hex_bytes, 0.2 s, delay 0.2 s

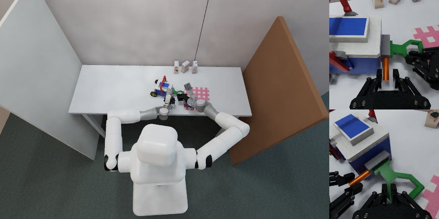R 120 1202 761, -56 50 67, 81 14 57, 8. L 59 1192 734, 23 50 84, 96 1 -26, 21. Camera 1245, 1 89 46, 100 -1 0

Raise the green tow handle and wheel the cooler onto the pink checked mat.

7F7809808800800800FFF7CE7DB75D800800800ACF
